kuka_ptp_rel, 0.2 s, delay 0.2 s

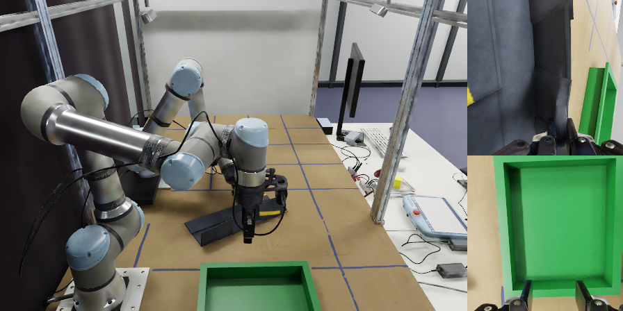R joints 70 -99 106 -98 -90 -17, 448 -391 290, 0 0 -100, -3 -100 0, 46. L joints -90 -124 -139 29 39 -43, 469 32 79, 38 -77 -51, 23 -46 86, 12. Camera 393 -1074 903, 2 88 -48, 100 -2 0

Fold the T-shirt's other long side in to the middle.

R: GRIP(45.6)
L: PTP_REL {A1 -0.09, A2 0.45, A3 -0.02, A4 -0.49, A5 0.19, A6 0.06}
L: GRIP(46.0)
